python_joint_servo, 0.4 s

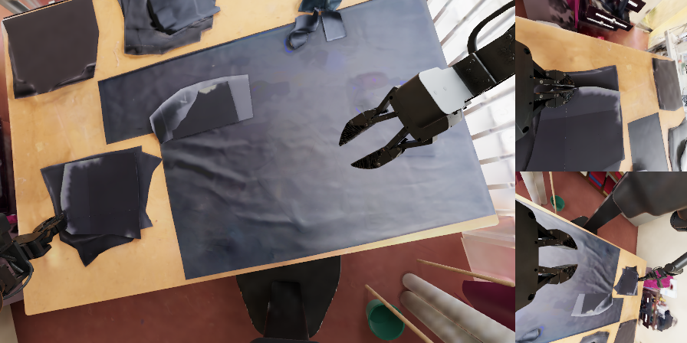R joints -131 -51 127 -101 -59 2 73, 395 -115 343, -30 53 -79, 87 49 0, 36. L joints 104 70 65 -87 82 15 -10, 233 724 48, 48 18 -86, 18 -98 -10, 9. Camera 303 3 815, 11 11 -99, 2 -99 -11
right.servo_j([-2.280, -0.883, 2.225, -1.771, -1.038, 0.034, 1.276])
right.gripper.move(0.036)
left.servo_j([1.820, 1.221, 1.132, -1.515, 1.426, 0.260, -0.174])
left.gripper.move(0.009)

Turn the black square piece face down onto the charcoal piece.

left.servo_j([1.819, 1.225, 1.125, -1.502, 1.429, 0.257, -0.178])
left.gripper.move(0.000)
